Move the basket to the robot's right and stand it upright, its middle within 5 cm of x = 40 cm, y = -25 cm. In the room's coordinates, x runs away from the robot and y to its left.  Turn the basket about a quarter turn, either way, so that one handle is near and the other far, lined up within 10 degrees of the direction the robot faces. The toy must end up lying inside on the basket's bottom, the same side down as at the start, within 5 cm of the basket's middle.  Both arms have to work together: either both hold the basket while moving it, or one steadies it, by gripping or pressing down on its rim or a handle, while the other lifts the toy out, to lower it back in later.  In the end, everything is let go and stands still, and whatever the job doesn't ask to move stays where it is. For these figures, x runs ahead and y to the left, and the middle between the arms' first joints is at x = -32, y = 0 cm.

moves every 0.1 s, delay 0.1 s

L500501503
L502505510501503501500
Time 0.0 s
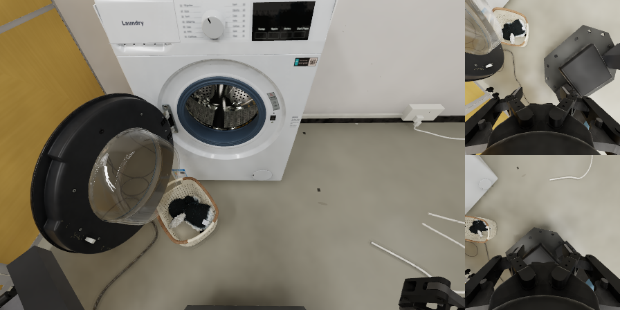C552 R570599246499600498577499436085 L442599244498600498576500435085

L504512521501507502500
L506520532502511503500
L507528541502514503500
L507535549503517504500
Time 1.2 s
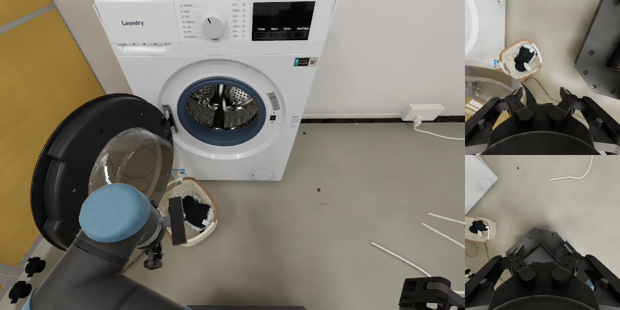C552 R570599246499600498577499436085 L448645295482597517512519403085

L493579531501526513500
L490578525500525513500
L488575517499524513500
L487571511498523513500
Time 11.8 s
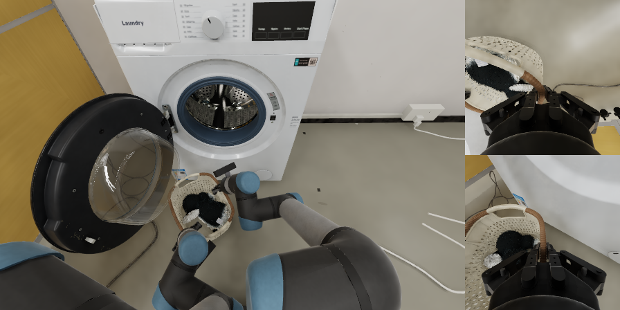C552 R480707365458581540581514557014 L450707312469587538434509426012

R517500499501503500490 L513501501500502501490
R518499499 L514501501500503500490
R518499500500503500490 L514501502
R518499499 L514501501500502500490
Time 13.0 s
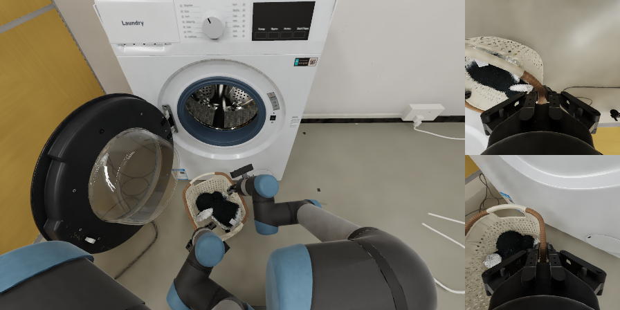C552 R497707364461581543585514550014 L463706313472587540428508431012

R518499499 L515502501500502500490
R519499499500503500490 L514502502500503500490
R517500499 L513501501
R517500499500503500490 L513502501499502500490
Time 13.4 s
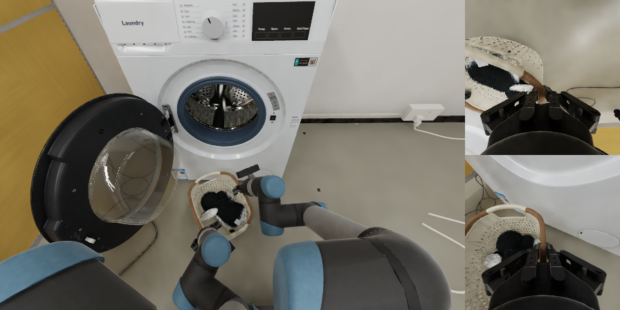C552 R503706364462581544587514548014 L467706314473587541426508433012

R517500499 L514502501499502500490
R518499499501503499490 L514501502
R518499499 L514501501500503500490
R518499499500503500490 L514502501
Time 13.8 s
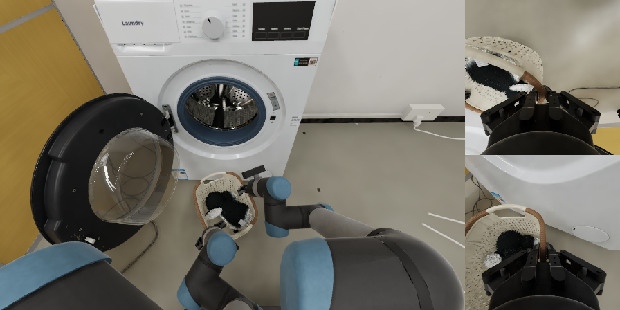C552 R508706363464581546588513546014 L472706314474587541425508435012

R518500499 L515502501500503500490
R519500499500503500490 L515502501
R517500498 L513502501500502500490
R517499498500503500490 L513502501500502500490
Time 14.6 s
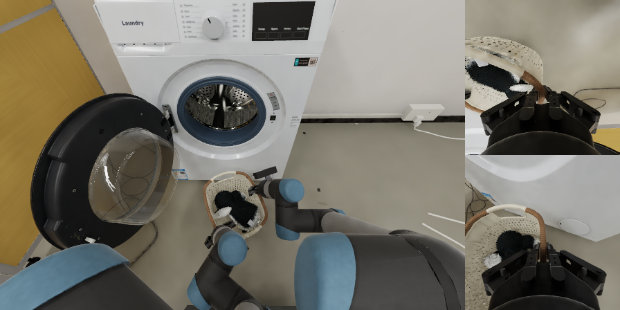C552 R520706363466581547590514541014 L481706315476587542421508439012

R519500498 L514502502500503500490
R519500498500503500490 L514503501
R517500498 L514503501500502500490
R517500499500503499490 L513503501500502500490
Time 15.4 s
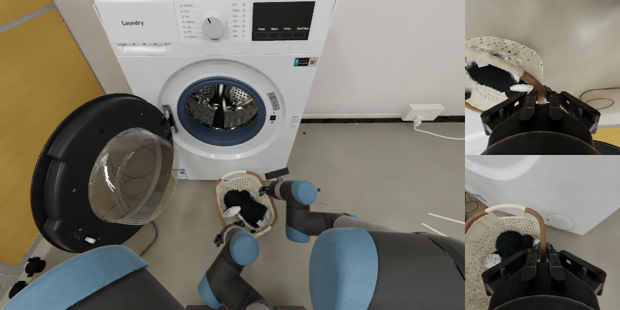C552 R531706362469581549592514536014 L490706317478587544418508443012

R518500498 L515502501500503500490
R518500498500503500490 L514502501
R517500498 L513502501499502500490
R517500498500503500490 L513503502499502500490
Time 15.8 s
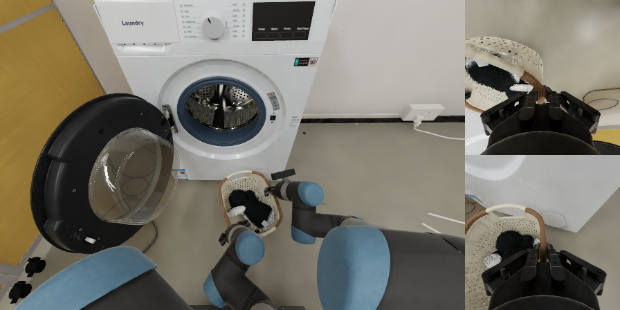C552 R537706361470581550593514534014 L495706317480587544417508445012

R517500498 L514503501500503500490
R518500498500503500490 L515503501
R518500498 L515502501500503500490
R518500498500503500490 L515502502
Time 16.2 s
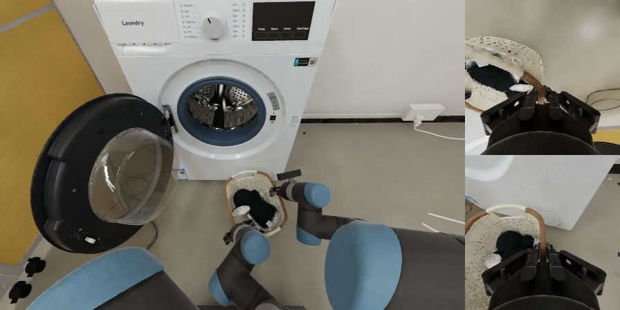C552 R542706361471581550594514531014 L499706318481587545415508448012

R518500498 L515502501500503500490
R518500498500503500490 L515503501
R516500498 L513502501500502500490
R517500498500503500490 L513502502499502501490
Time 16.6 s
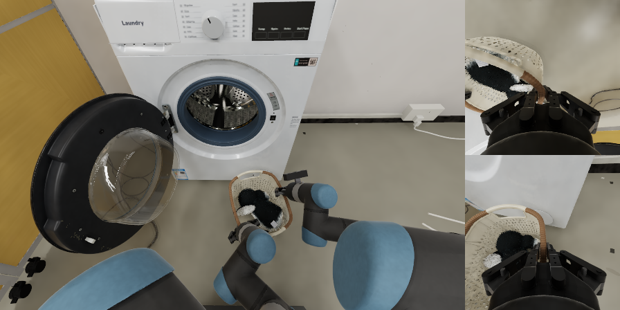C552 R549706360473581551595514528014 L504706319482587545414509450012

R517500498 L514502501500503501490
R519500498500503499490 L515503501
R518500498 L515503501500503500490
R518500498500503500490 L514503502
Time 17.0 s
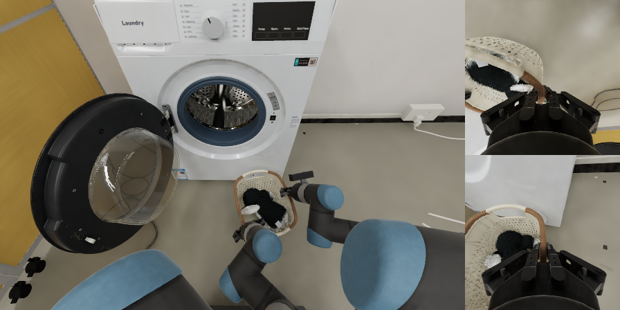C552 R555706360474582552596513526014 L508706319483587546412508453012

R518500498 L515502502499503500490
R518500498500503500490 L515503501
R516500498 L513503501500502500490
R516500497500503500490 L513503500500502500490
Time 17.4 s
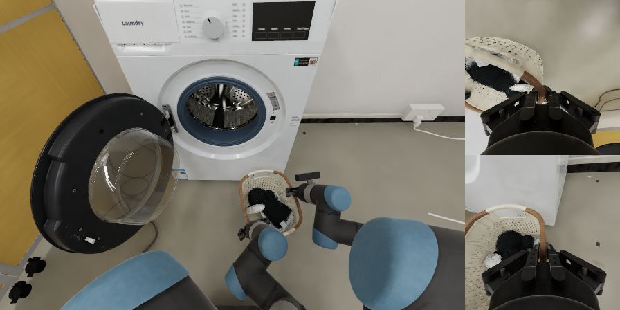C552 R560706359476581553596514523014 L513706320485587546411508455012

R517500497 L514503501500503500490
R519500498500503500490 L515503501
R518500498 L515503502500503500490
R518500498500503500490 L515503501
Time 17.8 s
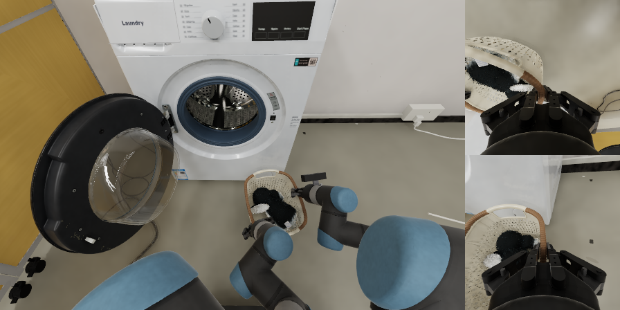C552 R566706359477581553597514521014 L518706321486587547410508457012

R518500497 L515503501500503501490
R518500498500503500490 L515503501
R516500498 L513503501500502500490
R516501498500503500490 L513504501500502500490
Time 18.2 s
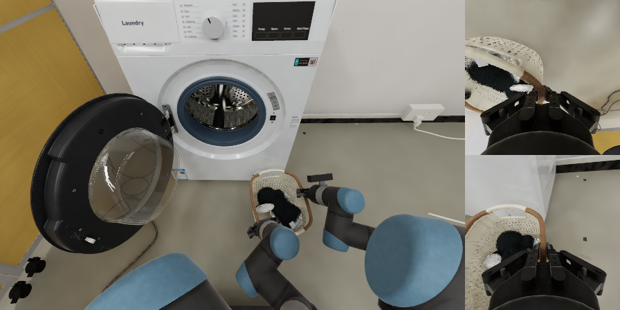C552 R571706358478581554597514519014 L522706322487587547409508460012

R517502497 L514504501500503500490
R519502497500503500490 L515505501
R518503497500503500490 L515505501499503500490
R518503497500503500490 L514505501
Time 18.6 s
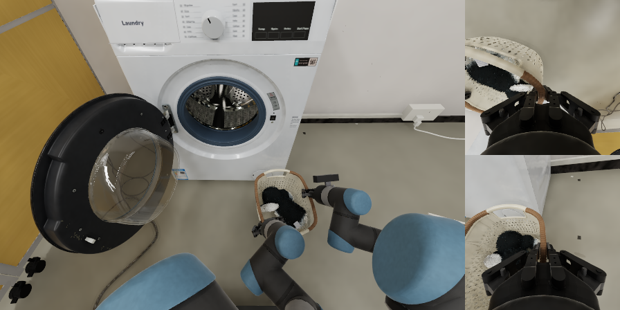C552 R578706358480581555598514515014 L528707323489587548408509462012

R518504497500503500490 L514505501499503501490
R518505497 L515506500
R516505497500502500490 L513506500500502501490
R514507497500502500490 L512508500500502500490
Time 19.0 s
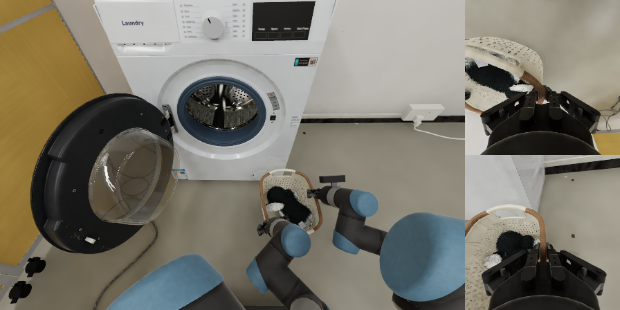C552 R583707357481581556598514513014 L532707323490587548407508465012

R513509497 L510509500
R513511497499502500490 L510511500499502500490
R512510497 L509510500
R511509497499502500490 L508510500500502501490
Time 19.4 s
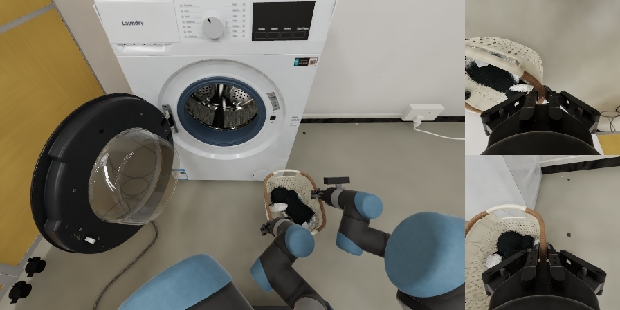C552 R588709357483581556598514511014 L536709324491587548406509467012

R510509497 L507509500
R509508498 L507508500
R508508499500501500490 L506507500499501500490
R507507498 L506507499
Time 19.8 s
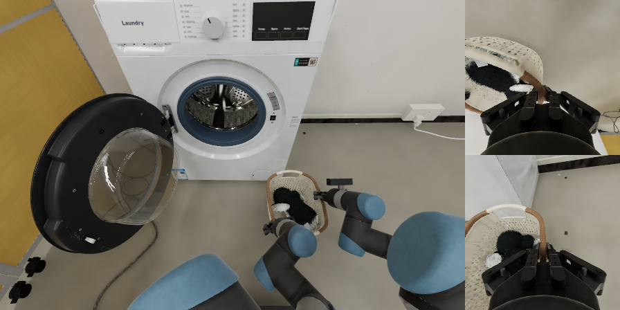C552 R591710356483581556599514510014 L539711324491587548406508468012

R506507498500502500490 L505507499
R506506498 L504507499500501501490
R505507498 L504507500
R505506498 L504506499
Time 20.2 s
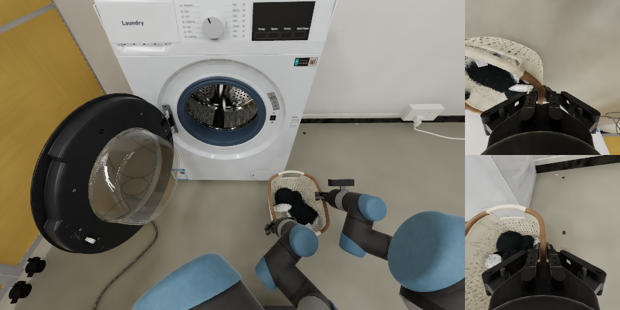C552 R592711356484581556599514508014 L540712325492587548405508469012

R505506499 L504506499
R504506499 L503505499
R504506499 L503506499
R503506498 L501506499
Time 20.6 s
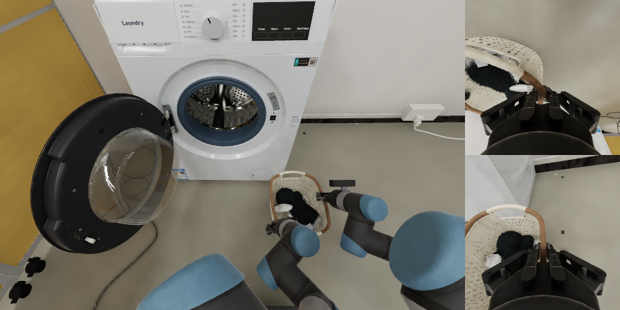C552 R594712356484581556599514508014 L541712325492587548405508469012

R502506498 L501506499
R501507499 L500507499
R501507499 L500507499
R501507499 L500507499
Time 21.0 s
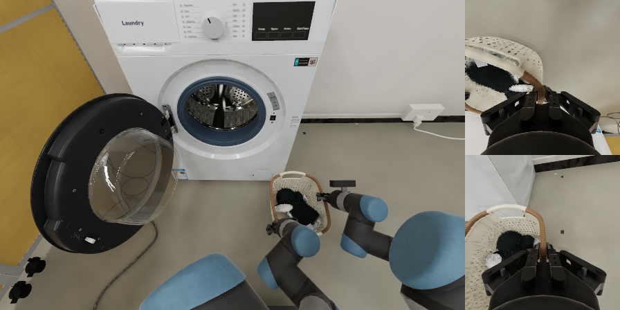C552 R594713356484581556599514508014 L541713325492587548405508469012

R501506499 L500506499
R501506499 L500506499
R500507499 L500507499
R500507499 L500507499
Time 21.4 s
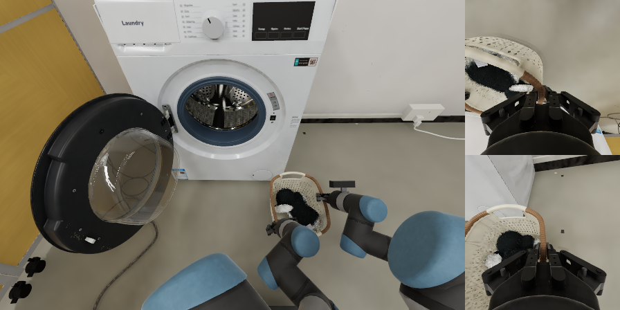C552 R594714356484581556599514508014 L541714325492587548405508469012

R501507499 L500507499
R501505499 L500505499
R500504499 L500504499
R500503499 L500504499
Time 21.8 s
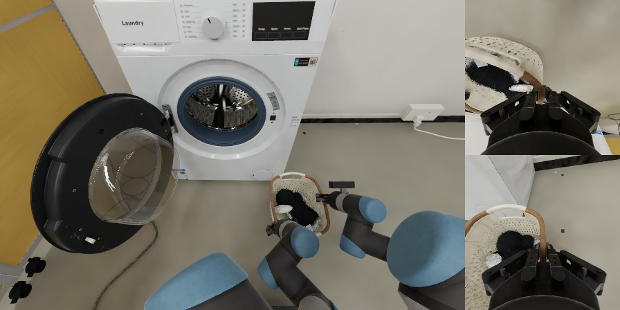C552 R594715356484581556599514508014 L541715325492587548405508469012

R501503499 L500504499
R500503499 L500504499
R500503499 L500503499
R500502499 L500502499
R500502499 L500502499
R500502499 L500502499
R500502499500501500518 L500502499500501500520
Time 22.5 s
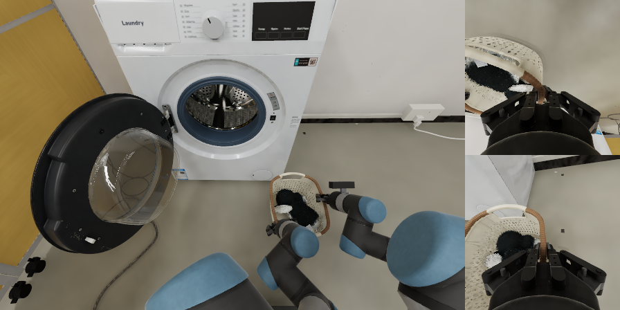C552 R594715356484581556599514508014 L541716325492587548405508469012

R501501499500501500518 L500501499500501500520
R501500499500501500528 L500500499500501500530
R500500497499500500518 L500499498500500500523
R502485487499500500519 L501483489500500500521
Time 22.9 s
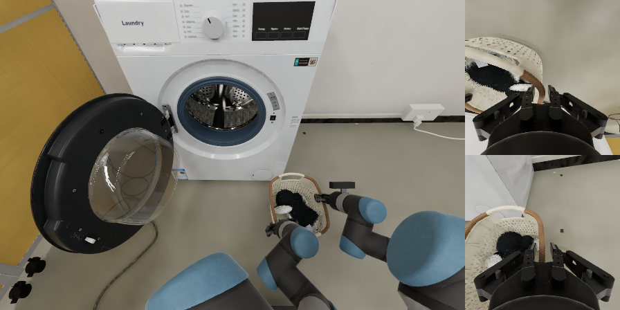C552 R595715356485581557599513507041 L541716324492587548405508470041

R504469477500500500510 L503466481500500500511
R507456470500500500517 L506451475500500500518
R507454470500500500508 L507449475500500499509
R505469481500500500508 L505465483500500499508
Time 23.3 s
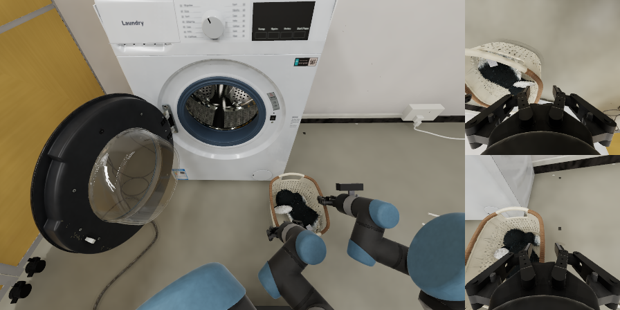C552 R596705348485581556599513507056 L542705318491588548405507470056

R502485491 L503483493
L503497500
L503497500
L502498500
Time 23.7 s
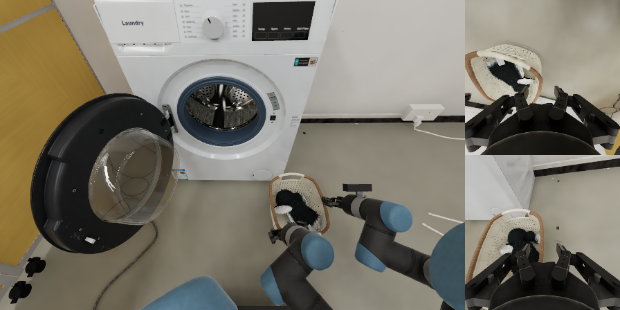C552 R598699344485581556599513507060 L542699315492588547405507469060

L502498500
L502498500
L502498500
hold
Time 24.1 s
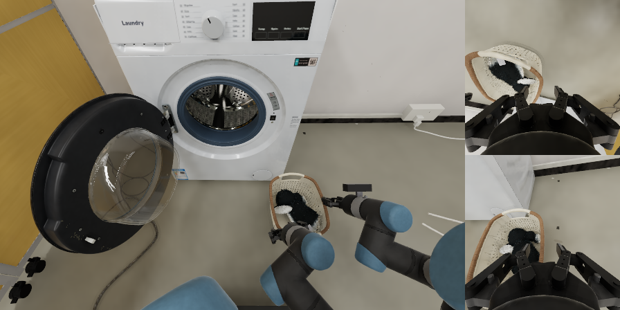C552 R598699344485581556599513507060 L543699315492588548405508470060

hold
hold
hold
hold
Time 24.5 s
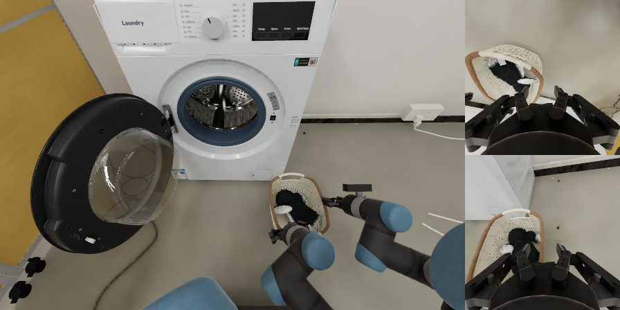C552 R598699344485581556599513507060 L543699315492588548405508470060

hold
hold
hold
hold
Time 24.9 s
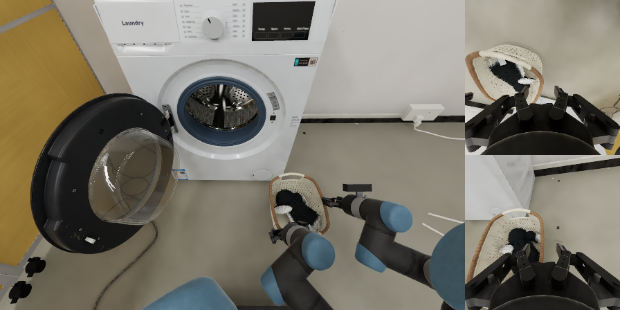C552 R598699344485581556599513507060 L543699315492588548405508470060

done
